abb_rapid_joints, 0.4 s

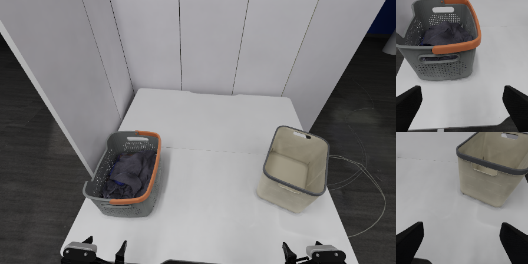R joints 0 12 -30 5 55 -6, 145 -291 266, 83 9 -55, 11 -99 -1, 96. L joints 4 -1 -28 -5 64 4, 107 294 259, 86 -3 -51, -4 -100 -1, 100. Camera -66 24 938, 70 3 -71, 8 -100 3
T_ROB_R: MoveAbsJ [-0.3,11.6,-29.5,4.7,54.7,-6.4], vmax, fine, tool0;
T_ROB_R: g_MoveTo 95.7;
T_ROB_L: MoveAbsJ [3.7,-0.9,-28.0,-5.1,64.2,4.0], vmax, fine, tool0;
T_ROB_L: g_MoveTo 99.8;

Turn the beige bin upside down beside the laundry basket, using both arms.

T_ROB_R: MoveAbsJ [-5.7,33.0,-33.7,7.0,39.8,-8.8], vmax, fine, tool0;
T_ROB_R: g_MoveTo 87.4;
